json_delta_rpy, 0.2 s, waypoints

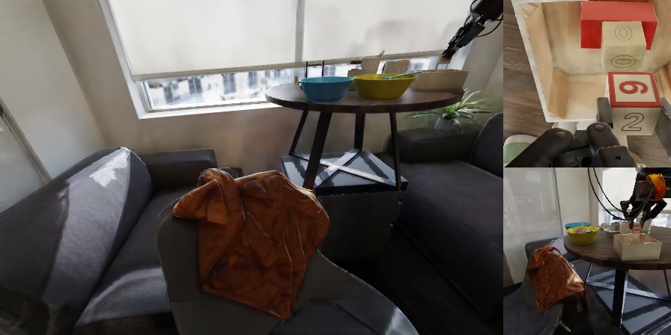R 530 -488 113, 38 26 -89, -56 83 0, 30. Camera 178 525 147, 77 -42 -48, -51 -86 -6

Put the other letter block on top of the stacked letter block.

{"arm": {"position": {"x": 1.0, "y": -0.3, "z": -17.1}, "rotation": {"roll": 0.1, "pitch": -0.1, "yaw": 0.0}, "grip": 0.00}}
